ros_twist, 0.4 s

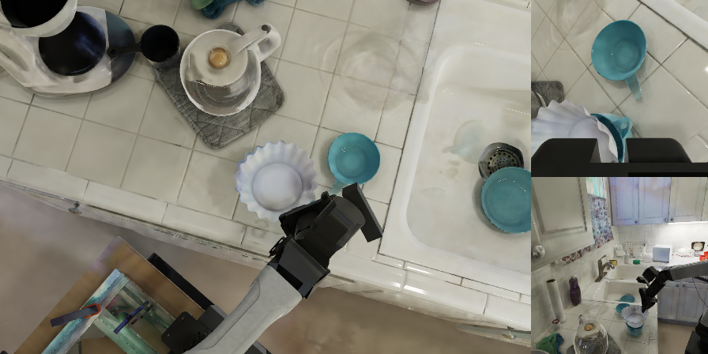R 294 58 104, 51 27 -82, -25 -86 -44, 1. Camera 148 -1 1252, 14 12 -98, 66 -75 0

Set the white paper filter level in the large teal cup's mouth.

twist: {linear: {x: -0.002, y: 0.000, z: -0.017}, angular: {x: 0.00, y: -0.01, z: 0.00}}
gripper: {position: 0.000}
